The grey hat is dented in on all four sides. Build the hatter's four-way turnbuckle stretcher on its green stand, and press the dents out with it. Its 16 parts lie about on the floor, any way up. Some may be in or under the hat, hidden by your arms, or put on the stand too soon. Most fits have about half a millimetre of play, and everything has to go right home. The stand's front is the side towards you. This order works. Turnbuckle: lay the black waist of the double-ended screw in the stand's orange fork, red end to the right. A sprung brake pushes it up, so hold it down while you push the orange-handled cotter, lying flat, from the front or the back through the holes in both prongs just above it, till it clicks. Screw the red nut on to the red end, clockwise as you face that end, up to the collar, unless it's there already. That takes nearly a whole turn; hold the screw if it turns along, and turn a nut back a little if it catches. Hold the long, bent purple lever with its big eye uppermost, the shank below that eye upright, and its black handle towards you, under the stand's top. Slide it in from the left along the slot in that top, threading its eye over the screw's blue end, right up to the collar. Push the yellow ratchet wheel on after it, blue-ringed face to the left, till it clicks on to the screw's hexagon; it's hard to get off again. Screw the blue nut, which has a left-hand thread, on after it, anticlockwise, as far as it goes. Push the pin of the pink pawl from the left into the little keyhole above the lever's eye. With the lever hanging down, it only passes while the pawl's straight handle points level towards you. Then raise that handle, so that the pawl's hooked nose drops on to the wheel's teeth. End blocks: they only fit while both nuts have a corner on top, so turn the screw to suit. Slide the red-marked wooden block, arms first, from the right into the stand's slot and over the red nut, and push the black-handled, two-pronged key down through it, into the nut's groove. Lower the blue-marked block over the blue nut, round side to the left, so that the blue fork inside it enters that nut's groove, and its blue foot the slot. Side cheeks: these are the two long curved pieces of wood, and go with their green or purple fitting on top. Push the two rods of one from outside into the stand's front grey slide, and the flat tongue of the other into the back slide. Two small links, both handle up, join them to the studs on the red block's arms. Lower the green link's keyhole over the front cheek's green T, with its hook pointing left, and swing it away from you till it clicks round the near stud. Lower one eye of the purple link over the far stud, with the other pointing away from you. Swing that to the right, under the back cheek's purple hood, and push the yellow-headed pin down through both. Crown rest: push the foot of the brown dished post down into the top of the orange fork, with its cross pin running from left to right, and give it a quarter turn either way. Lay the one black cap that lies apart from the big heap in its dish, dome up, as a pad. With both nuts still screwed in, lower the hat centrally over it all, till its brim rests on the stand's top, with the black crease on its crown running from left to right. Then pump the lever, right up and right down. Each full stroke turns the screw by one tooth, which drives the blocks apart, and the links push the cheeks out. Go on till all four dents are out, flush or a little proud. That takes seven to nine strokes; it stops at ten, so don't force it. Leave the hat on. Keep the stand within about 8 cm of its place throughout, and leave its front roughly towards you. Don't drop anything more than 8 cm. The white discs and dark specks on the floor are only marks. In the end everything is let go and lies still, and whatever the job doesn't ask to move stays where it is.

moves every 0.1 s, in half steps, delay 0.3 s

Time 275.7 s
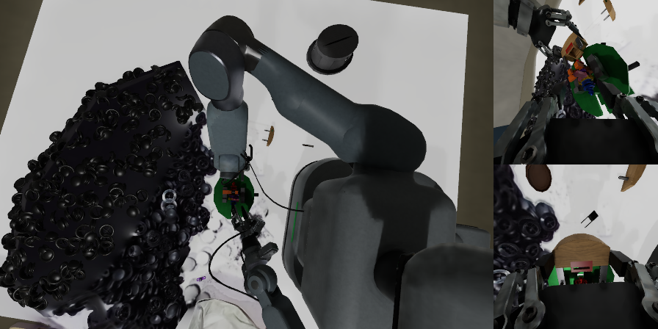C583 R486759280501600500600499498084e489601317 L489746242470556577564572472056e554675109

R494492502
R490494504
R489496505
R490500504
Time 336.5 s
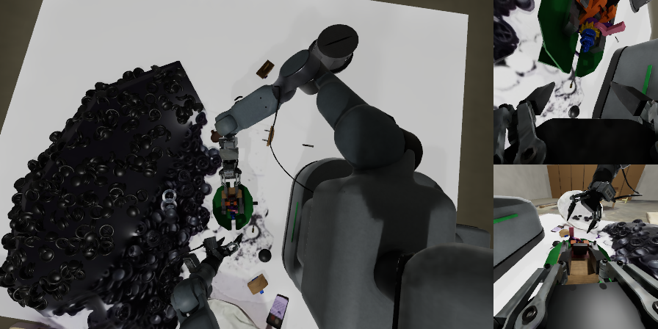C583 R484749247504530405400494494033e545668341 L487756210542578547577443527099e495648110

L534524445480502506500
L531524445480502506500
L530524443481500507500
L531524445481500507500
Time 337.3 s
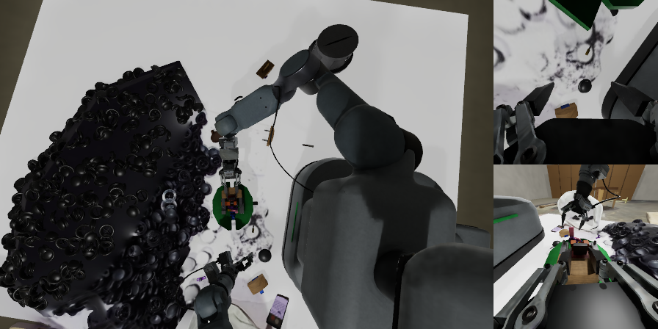C583 R484749247504530405400494494033e545668341 L496768185530593521582463544100e492635107

L535526447482500505500e493500507
L532526446480500506500
L531524447481500507500
L533524448480500506500
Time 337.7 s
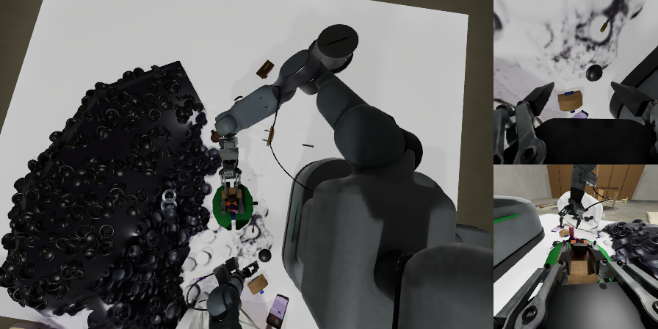C583 R484749247504530405400494494033e545668341 L501773173524597506583476550100e490633108

L536524449482498505500e481506522
L525514472489500502500e470496528
L516512473489502502500
L512514474489502505500
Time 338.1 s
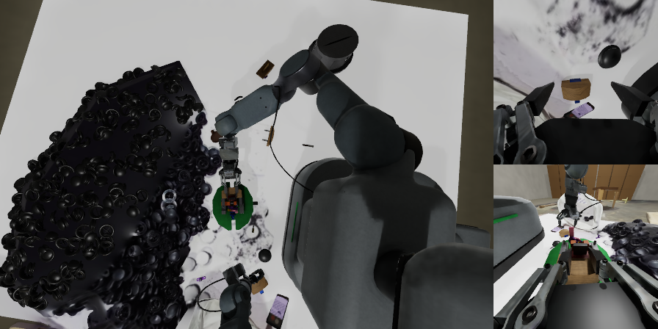C583 R484749247504530405400494494033e545668341 L504778162519598493584488553100e490635109

L520514471490500504500e478504526
L517512478492500503500e470498531
L507512481494502502500
L505512490
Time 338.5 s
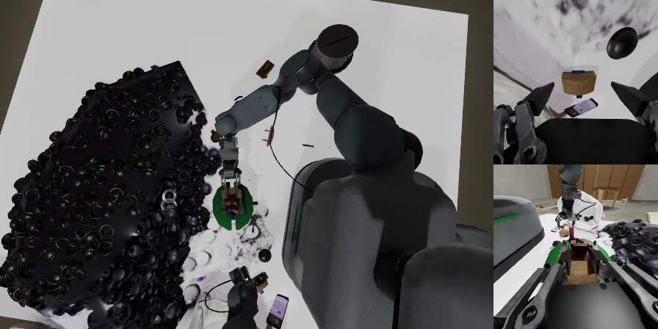C583 R484749247504530405400494494033e545668341 L509782155516597484584496554100e486636113

L505512490497500499500e474498530
L505512492e466498540
L501510490497502502500
L504512488
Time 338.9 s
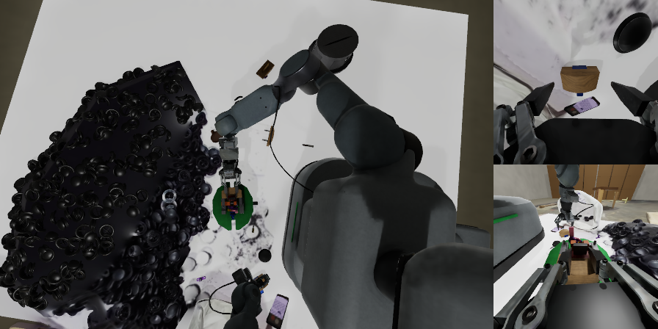C583 R484749247504530405400494494033e545668341 L510784151515597480584498555100e483636117

L508510495e481502526
L505504497e483498525
hold
hold
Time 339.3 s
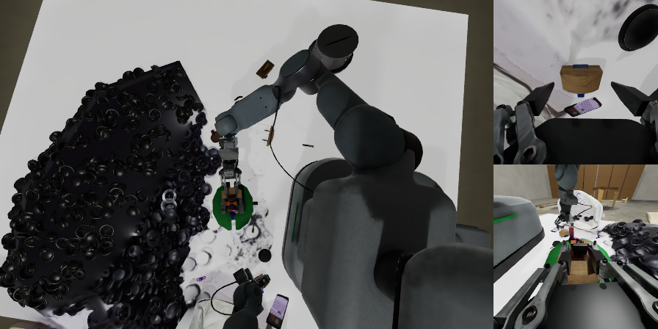C583 R484749247504530405400494494033e545668341 L511787150514597479584500555100e479637122

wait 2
L501516497497500499493
L503530493497500499493
L501524494500500500495
L501520494
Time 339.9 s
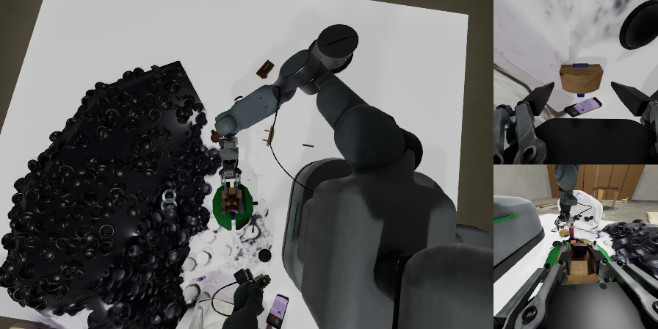C583 R484749247504530405400494494033e545668341 L511787149514597478584500554100e477636125

L500522496e489512524
L501522494e488512529
L498512494
L501510494
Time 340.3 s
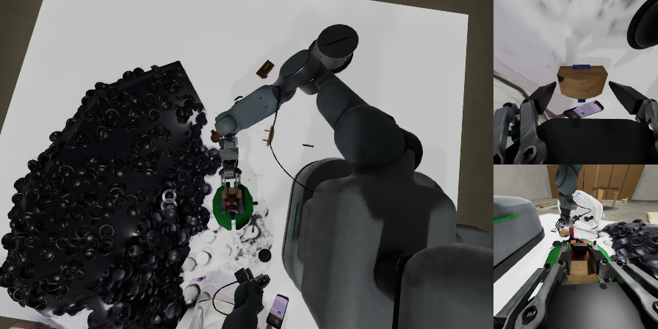C583 R484749247504530405400494494033e545668341 L512792148514597478584500555094e477640127

L505512497
L505514497
L501510497
L500510500
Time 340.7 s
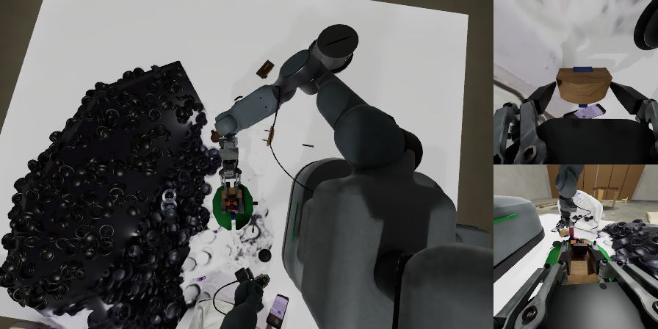C583 R484749247504530405400494494033e545668341 L512795147514597478584500554094e476641130

L500512500e495508515
L501508502500500500460e494506513
L501504497498500501460
L499502498498500501460
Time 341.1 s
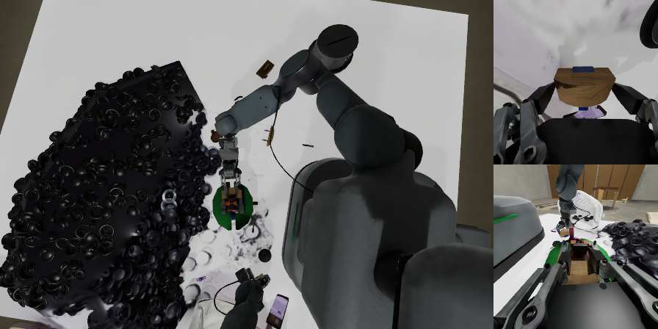C583 R484749247504530405400494494033e545668341 L512797147514597478584500555094e476643131

L500500500500500500460
L500500500500500500460
hold
hold
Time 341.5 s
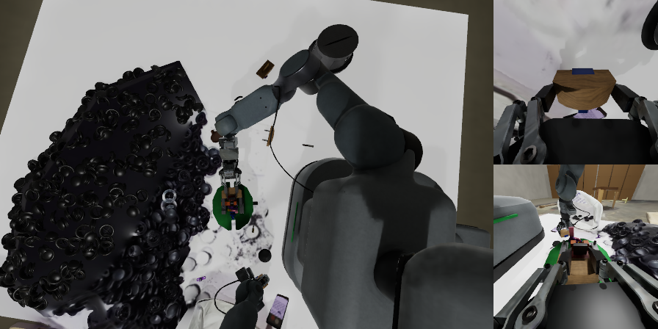C583 R484749247504530405400494494033e545668341 L512797147514597478584501555084e475643132

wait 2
R500496512 L501472502
R499494522 L499442503503500501490
R498494520 L503452505
R497494521 L498462527514504503490
R497490525e514506500 L489460550523508507490
R495494522e517508497 L496470535517504504490
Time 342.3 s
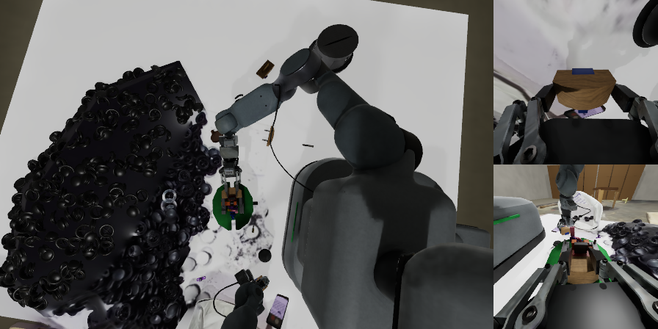C583 R484748249504530405400494494033e546667342 L511791147513597478584501555084e475638129

R494486513504496502500 L496474538517504504490
R498476511508490502500 L489468550526508507490
R490466504509488504500 L485462559530508510490
R491466496510488505500 L489462554529506508490
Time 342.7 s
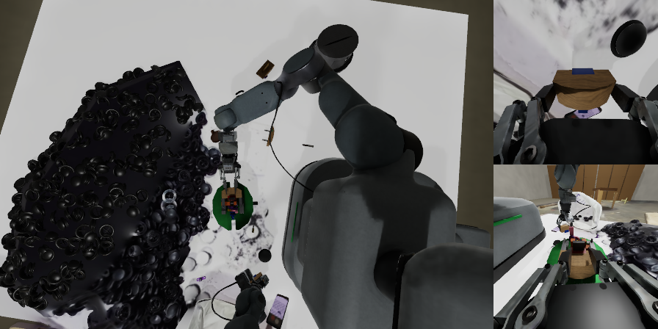C583 R483746252505530405400494493033e547667342 L509785154509599490586498552084e476631124

R494468490510486505500 L489462557529508508490e526474460
R495472492512486504500 L486462556529508508490e529476460
R494478490511486502500 L485464559529506508490
R495482492509486504500 L483464558529508508490
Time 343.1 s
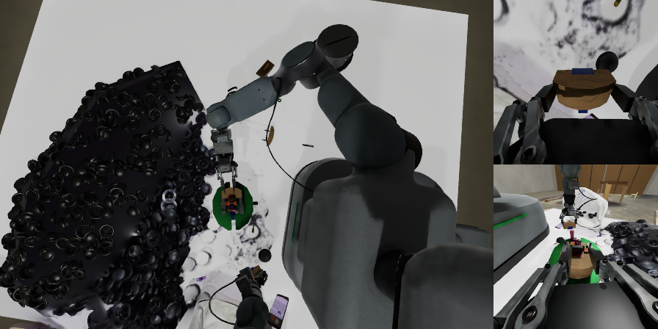C583 R482741253511538408401492485033e545664344 L505778165502599510589494545084e479625118

R494490490510486505500 L486464556529508508490
R494494490512486504500 L483462556528508511490
R495494489511486502500 L486464556527508509490
R494496490509488504500 L486464556529506508490e524498475
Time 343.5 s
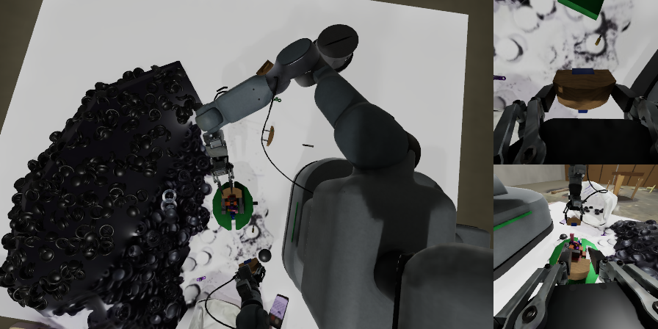C583 R480738252519546413404492475033e541661344 L501771177497595531592491538084e484621112

R495498492509488504500 L483464556529506508490e526502477
R495498492512486504500e462480496 L479466553530506510490
R494498490512486504500e457476496 L477464557528508511490
R492498491512486504500 L478468552527508509490
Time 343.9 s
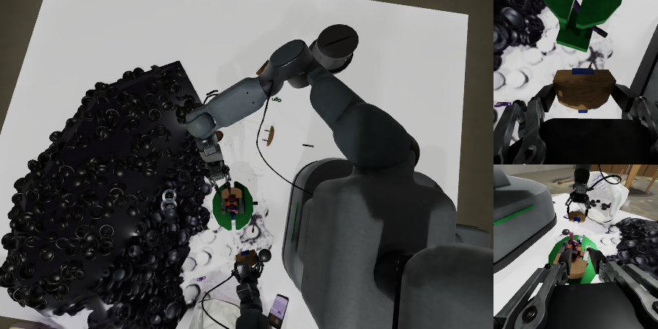C583 R479737250525553419406492466033e535660343 L498763189493586551595490531084e487620108

R495502492511486502500 L479466556530508510490
R495500492511486502500 L479468553528508511490
R491504494511488502500e460478490 L480466555527508509490e504524500
R491506494512488504500e458474489 L480466555528508511490e506528498
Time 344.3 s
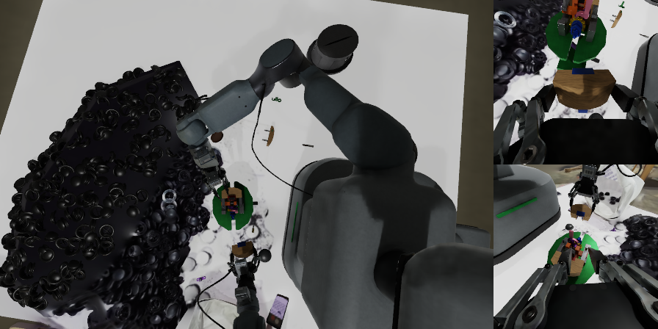C583 R477737248531560427410493456033e528657341 L494756201491572568597490523084e489621107

R491514496512488504500 L478466554528508511490
R493518493511488502500 L480468555527508509490
R494524494511486502500 L479466556528508511490e503540505
R492524495511488502500e457482477 L481468552527508509490e512544500
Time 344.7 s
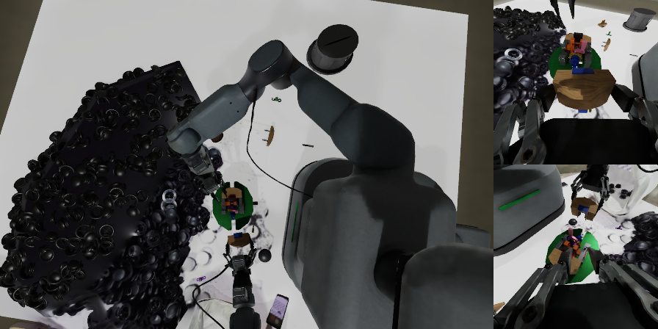C583 R476738246536567435415494448033e520654338 L490748213490556582598493516084e490626107

R494516499508494502500e468476490 L486482530518504505490
R495514503507494503500 L487486527515504505490
R497514502506494501500 L490486532516504506490
R498512497504494500500 L488486534516504506490e518538498
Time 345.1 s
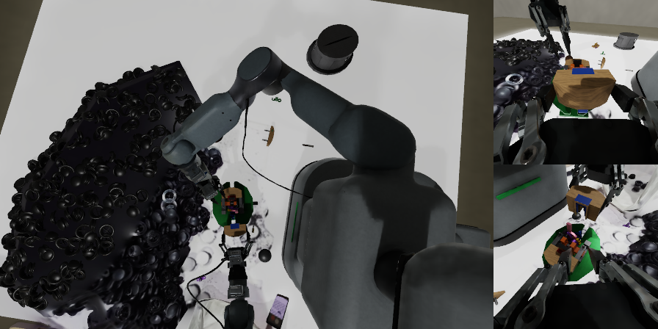C583 R475742244540572443420497440033e513653334 L487741223492539592599497510084e490633109

R497510499e480482491 L492490524512504504490e527536487
R498510501503498501500e480478494 L490504511507500503490
R497510507506496501500 L493510507
R498506501 L499514506
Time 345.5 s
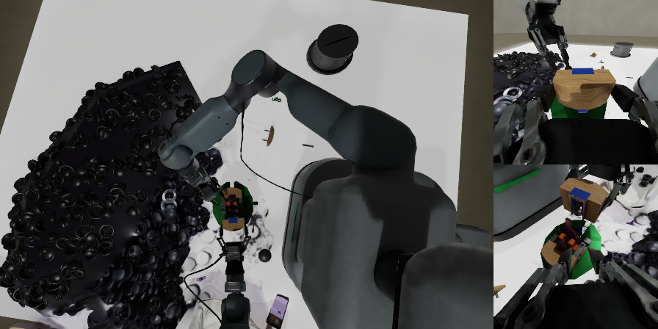C583 R474745244541574447422498437033e510652331 L485739229494529596600499506084e490639110

R498504501 L499510506e522524491
R499506503503498501500 L499510506e529528486
R501506502e485482495 L495510503
R500504500503498501500e482480495 L496510505
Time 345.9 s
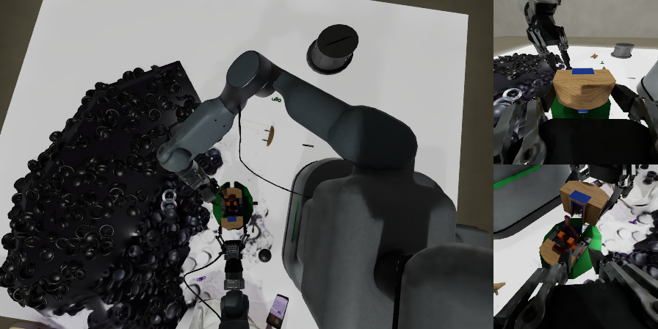C583 R473746244541575449423499436033e507649330 L485741231494527596600500506084e492643111

R498504504 L500506504
Le511512495
L499496503e511508495
L498496501
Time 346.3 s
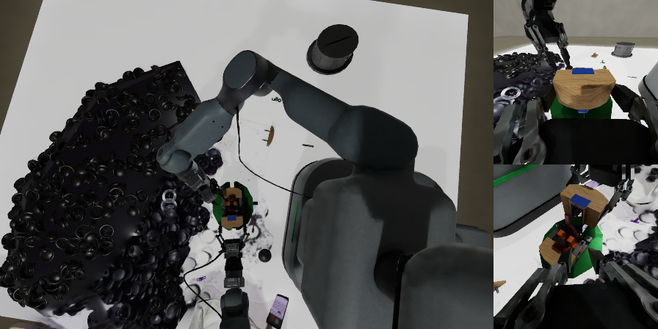C583 R473747244542576451424500435033e505647329 L484743231494527596600500506084e495646109

hold
hold
hold
hold
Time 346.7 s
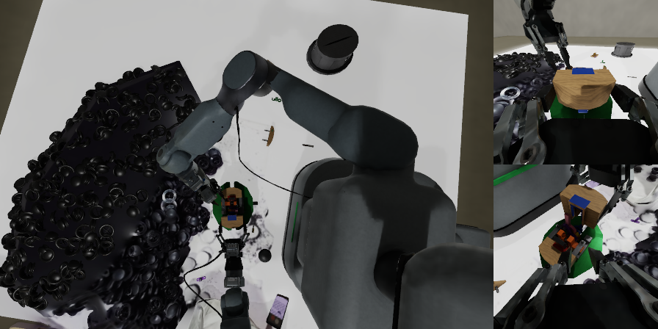C583 R473747244542577451424500435033e504647329 L484743231494527596600500506084e496647109

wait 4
L498506501
L497512502
L497516502501502502490
L497516502e519524497
L498518501e526526493
L496516498
L496510498
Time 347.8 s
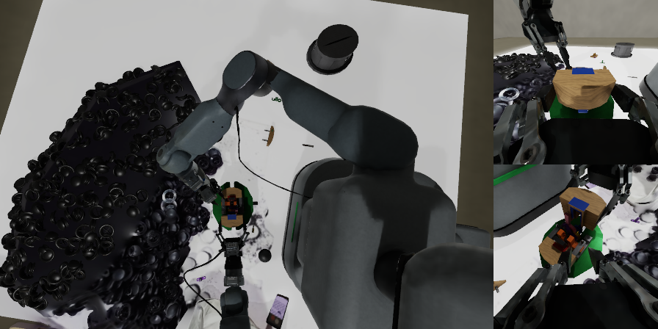C583 R473747244542577451424500435033e504647329 L484745232495526596600501505084e496649110

L500504500
hold
hold
L500504500
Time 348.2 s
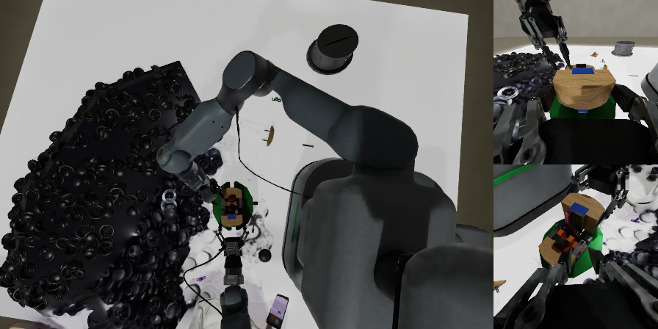C583 R473747244542577451424500435033e504647329 L484747232495526596600501505084e499652109

L500506500499500498490
L500510500
L500512500e520516494
L499512498e525520494
L497514495
L498514497
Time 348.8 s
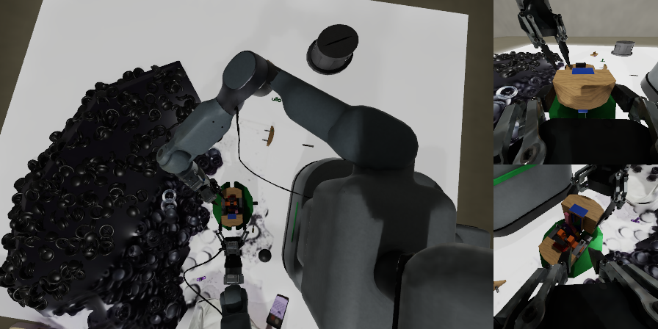C583 R473747244542577451424500435033e504647329 L484748232495526596600501505084e499653109

L500514500
L500508500e513512499
L499504498e514508496
hold
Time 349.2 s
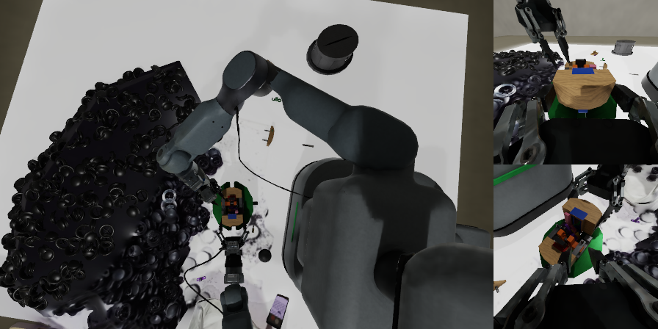C583 R473747244542577451424500435033e504647329 L484750232495526596600500505084e502655109

hold
hold
L499506498
L499510498
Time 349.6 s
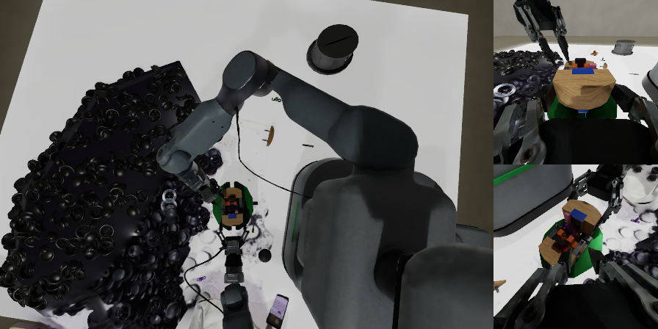C583 R473747244542577451424500435033e504647329 L484750232495526596600500505084e503657109

L500512500
L501512502e518516498
L500508500e519514497
hold
hold
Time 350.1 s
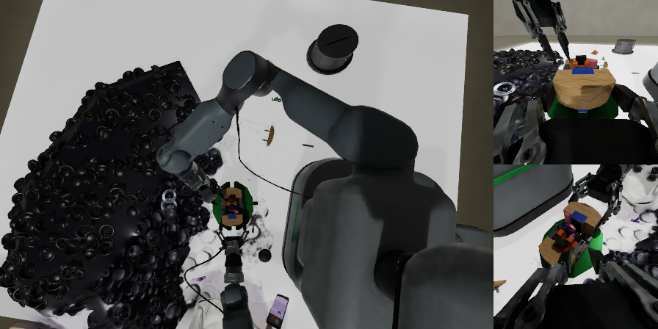C583 R473747244542577451424500435033e504647329 L484752232495526596600501505084e504657109

hold
hold
L500504500
L500508500
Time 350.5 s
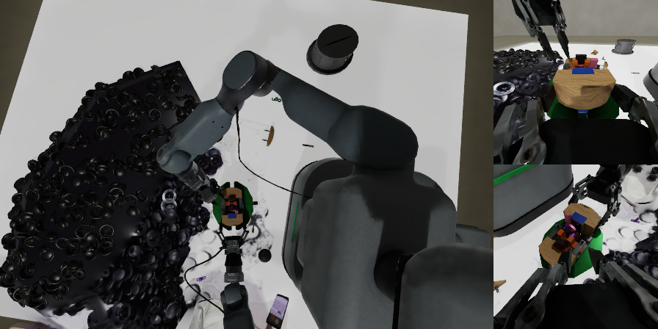C583 R473747244542577451424500435033e504647329 L484753232495526596600500505084e506659109

L501510502
L499512503e517516501
L499508503e518514498
L498502501
hold
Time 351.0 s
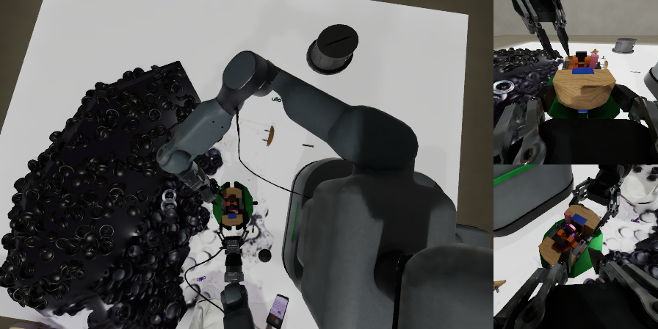C583 R473747244542577451424500435033e504647329 L484754232495527596600500505084e506660110

hold
hold
L501504502
L501510502
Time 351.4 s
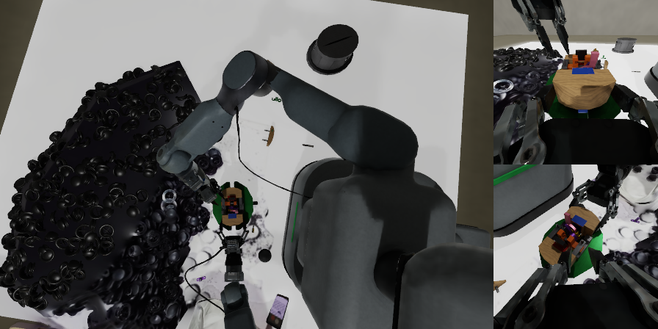C583 R473747244542577451424500435033e504647329 L484755232495527596600500505084e508662110

L501514502
L500514500e518516503
L500508500e518514498
hold
hold
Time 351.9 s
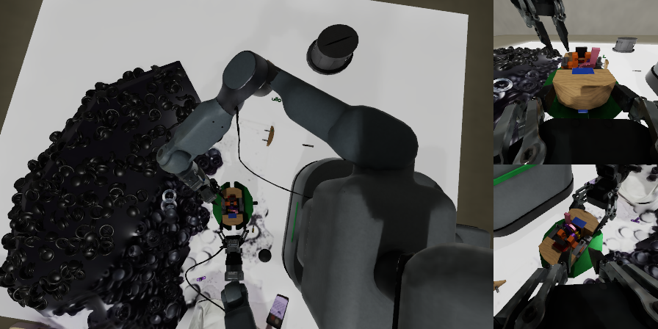C583 R473747244542577451424500435033e504647329 L484757232495526596600501505084e508663110

hold
hold
L501500502500500500514
L501500502500500500508
L500500500500500500506
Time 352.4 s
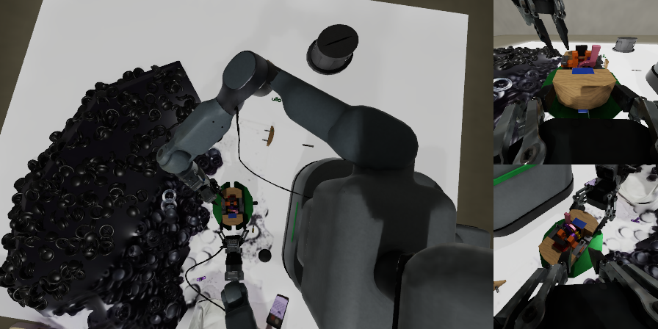C583 R473747244542577451424500435033e504647329 L484758232495526596600500505084e510664110

hold
hold
hold
hold
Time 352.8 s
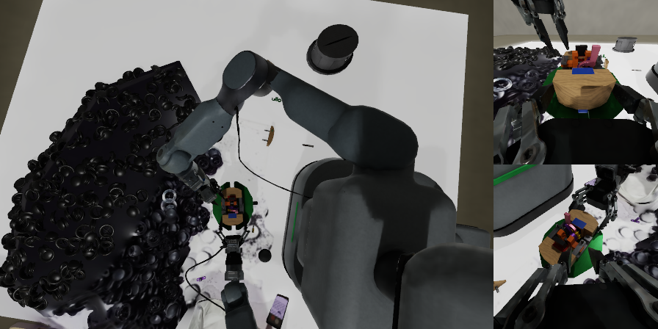C583 R473747244542577451424500435033e505647330 L484758232495526596600501505092e510664110

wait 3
R517496523503506501500
R531492545507514503500
R542490559508518502510
R545486549507516500510
R547488548508516502507
R545490549507516503500
R547494551507516503500
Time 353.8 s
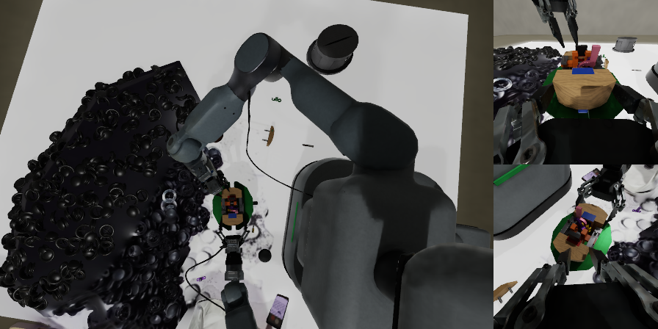C583 R479747254535580451417502444038e514643340 L484758232495526596600501505092e510664110

R547502551508516502500
R550508549507516500500
R548514550507516500500
R547518551507516500500
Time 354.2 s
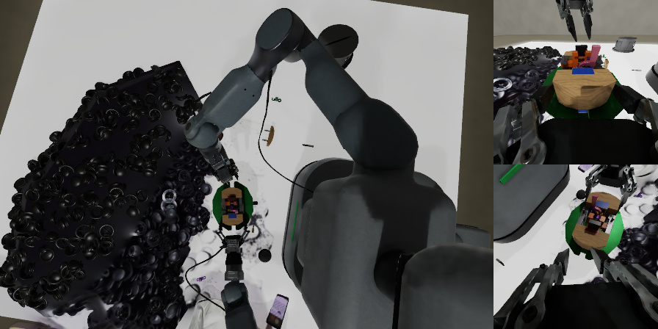C583 R486746265527584452411503456043e527638350 L484758232495526596600501505092e510664110

R548518550507516500500
R547518551508518502500e568488521
R545518549508518502500e568488518
R544516548507518500500
